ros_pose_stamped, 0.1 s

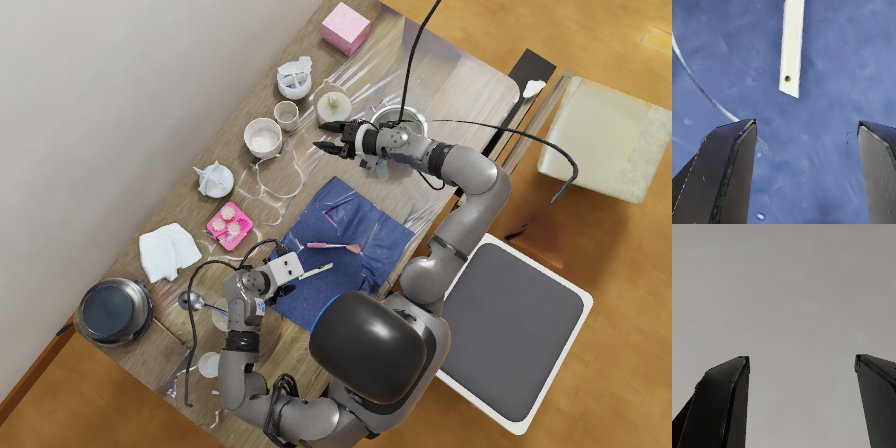R 322 -287 231, 88 25 -41, -27 96 0, 32. L 233 -34 72, -27 -43 -86, -86 51 1, 31. Camera 56 49 1202, 14 -20 -97, -82 -57 0
right_pose: {position: {x: 0.3224, y: -0.2869, z: 0.2310}, orientation: {x: -0.116, y: 0.833, z: 0.073, w: 0.536}}
right_gripper: {position: 0.0318}
left_pose: {position: {x: 0.2333, y: -0.0344, z: 0.0723}, orientation: {x: 0.476, y: -0.838, z: 0.126, w: 0.234}}
left_gripper: {position: 0.0311}

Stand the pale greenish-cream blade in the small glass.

right_pose: {position: {x: 0.3246, y: -0.2896, z: 0.2289}, orientation: {x: -0.109, y: 0.834, z: 0.075, w: 0.536}}
right_gripper: {position: 0.0323}
left_pose: {position: {x: 0.2357, y: -0.0365, z: 0.0739}, orientation: {x: 0.466, y: -0.845, z: 0.124, w: 0.230}}
left_gripper: {position: 0.0299}
